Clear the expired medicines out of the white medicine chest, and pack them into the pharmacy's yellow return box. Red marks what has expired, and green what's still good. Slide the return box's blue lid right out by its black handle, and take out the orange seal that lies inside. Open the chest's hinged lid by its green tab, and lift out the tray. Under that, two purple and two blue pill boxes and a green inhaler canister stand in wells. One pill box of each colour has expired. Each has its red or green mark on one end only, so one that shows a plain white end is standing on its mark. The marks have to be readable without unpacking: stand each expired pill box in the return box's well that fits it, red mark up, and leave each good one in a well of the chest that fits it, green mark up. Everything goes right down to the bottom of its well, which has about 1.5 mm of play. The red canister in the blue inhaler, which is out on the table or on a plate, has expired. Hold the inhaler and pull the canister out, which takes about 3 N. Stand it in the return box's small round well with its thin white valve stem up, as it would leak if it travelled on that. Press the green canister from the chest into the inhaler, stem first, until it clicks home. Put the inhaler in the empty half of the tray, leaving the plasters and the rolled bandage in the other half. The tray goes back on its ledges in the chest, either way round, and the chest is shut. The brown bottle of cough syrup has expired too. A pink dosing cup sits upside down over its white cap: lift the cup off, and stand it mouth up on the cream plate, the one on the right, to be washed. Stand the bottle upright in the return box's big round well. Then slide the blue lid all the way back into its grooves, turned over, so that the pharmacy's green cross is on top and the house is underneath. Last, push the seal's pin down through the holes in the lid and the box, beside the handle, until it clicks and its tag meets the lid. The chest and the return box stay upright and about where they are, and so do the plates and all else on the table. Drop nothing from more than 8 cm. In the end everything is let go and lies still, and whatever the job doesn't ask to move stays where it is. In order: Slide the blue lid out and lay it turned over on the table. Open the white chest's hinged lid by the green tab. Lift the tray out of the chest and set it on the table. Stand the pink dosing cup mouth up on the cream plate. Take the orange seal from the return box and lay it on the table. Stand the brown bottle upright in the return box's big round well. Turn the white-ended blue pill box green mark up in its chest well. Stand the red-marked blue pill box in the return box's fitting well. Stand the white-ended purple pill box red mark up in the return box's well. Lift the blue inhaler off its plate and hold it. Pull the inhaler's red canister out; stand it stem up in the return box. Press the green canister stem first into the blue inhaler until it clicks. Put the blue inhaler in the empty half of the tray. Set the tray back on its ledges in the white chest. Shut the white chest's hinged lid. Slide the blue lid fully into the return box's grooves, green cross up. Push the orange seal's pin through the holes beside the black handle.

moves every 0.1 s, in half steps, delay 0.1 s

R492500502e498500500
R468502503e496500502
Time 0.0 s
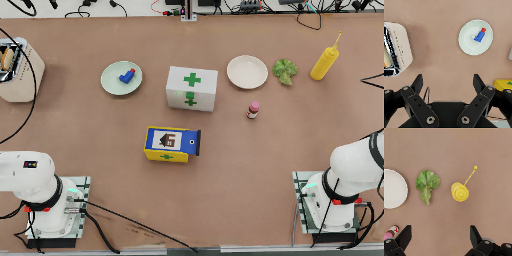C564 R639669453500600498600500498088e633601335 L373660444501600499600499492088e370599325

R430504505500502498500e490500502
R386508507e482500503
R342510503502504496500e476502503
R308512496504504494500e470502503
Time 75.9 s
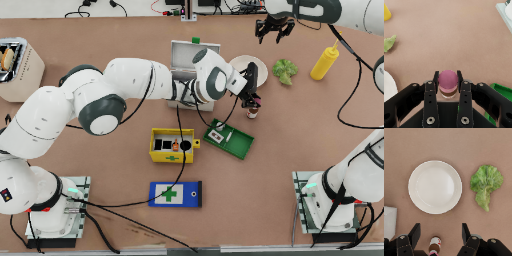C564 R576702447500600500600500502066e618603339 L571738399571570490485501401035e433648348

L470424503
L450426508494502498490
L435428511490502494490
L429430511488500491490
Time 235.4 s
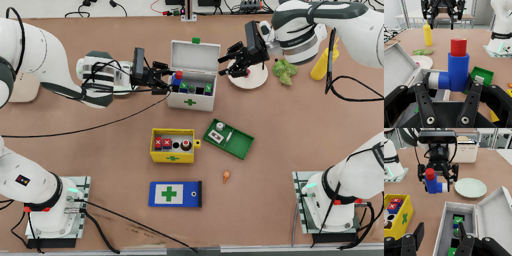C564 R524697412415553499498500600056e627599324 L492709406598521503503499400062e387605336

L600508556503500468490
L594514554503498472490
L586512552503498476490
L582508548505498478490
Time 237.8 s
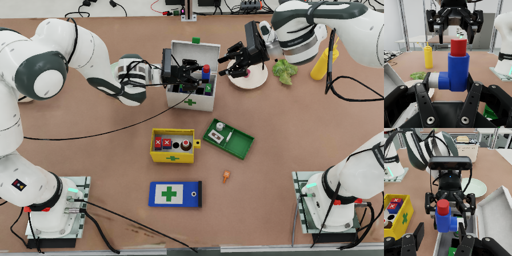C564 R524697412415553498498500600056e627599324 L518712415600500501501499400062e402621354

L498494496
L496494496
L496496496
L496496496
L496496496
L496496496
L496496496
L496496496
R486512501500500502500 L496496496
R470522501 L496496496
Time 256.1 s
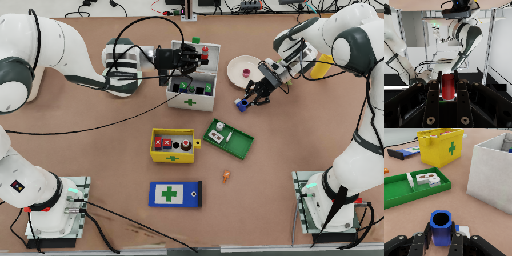C564 R558758408427551455447499585031e616624371 L514688412600502501499500600024e394608338

R502500492e514496499 L496526504
R502500494e516496501 L496516504
R504500498 L496512506504498496490
R504500500 L496510506504498494490
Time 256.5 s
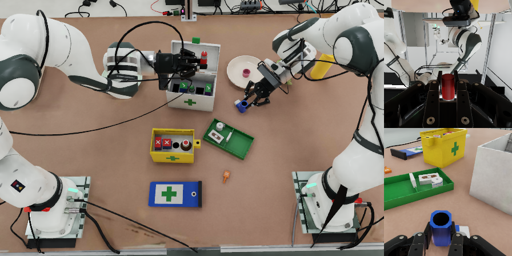C564 R558758407428551453445500584031e616624372 L514692412600503501499502600024e395609341

L496512506504498494490
L496514506504498494490
L496512506504498494490
Re514496501 L498506506504498494490
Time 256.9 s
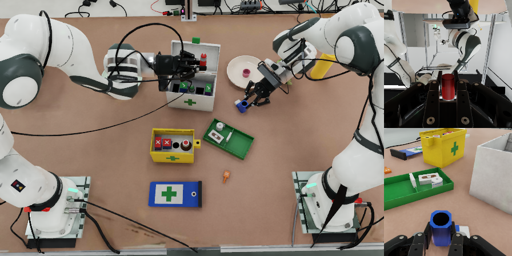C564 R558758407428551453446500584031e618624372 L513695412600502501499501600024e395610342

Re514498501 L498498506502498494490
L498494506
L498492506
L498492504
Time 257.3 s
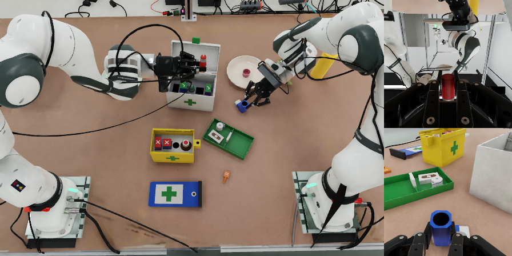C564 R558758407428552454446500584031e619623372 L513696412600502501499501600024e396611343

L498496504
hold
hold
hold
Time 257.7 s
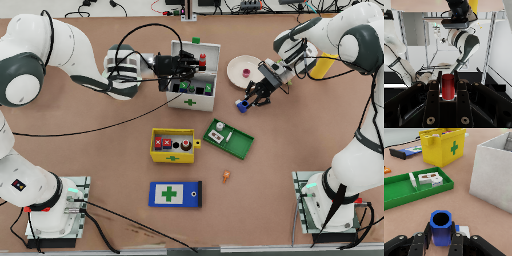C564 R559758407428552454446500584031e619623372 L513695413600500501499500600024e396611344

hold
hold
hold
hold
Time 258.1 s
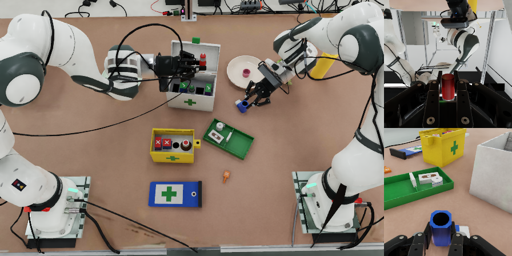C564 R559758407428552454446500584031e619623372 L513695413600500502498500600024e396611344

R498500500500500500529
R498500500500500500529
R498500500500500500529
R498498500500500500520
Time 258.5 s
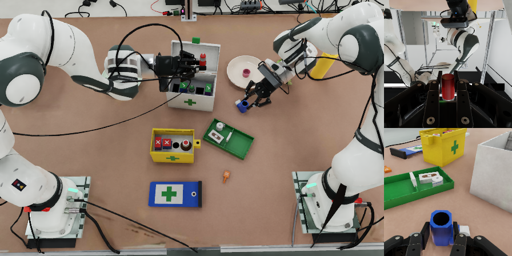C564 R559759407428552454446500584052e619623372 L513695413600500502498500600024e396611344

R498498502500500500508
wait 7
R510474508
R521450517
R531426523
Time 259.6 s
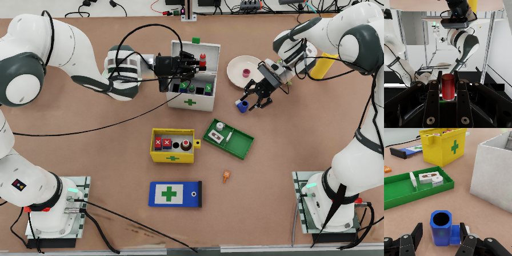C564 R560756408429553454446501584060e620621370 L513695413600500502498500600024e396611344

R537408526
R525402519498502496490
R511406513498504490490
R482400501501508478491
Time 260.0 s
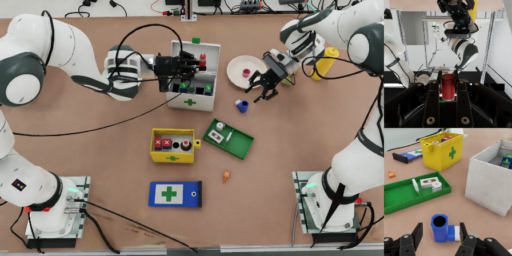C564 R563745413430555455447502585050e621616364 L513695413600500502498500600024e396611344

R460394490503510466500
R443384483508512456500
R435378481512514452500
R433374481514518451500
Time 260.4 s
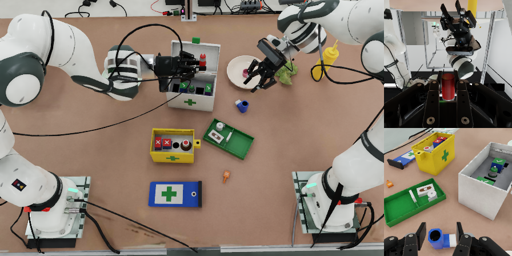C564 R555729414440569460453511588050e621608350 L513695413600500502498500600024e396611344

R439378483516520453500
R442382487516522455500
R444388492516522455500
R442390497516524457500
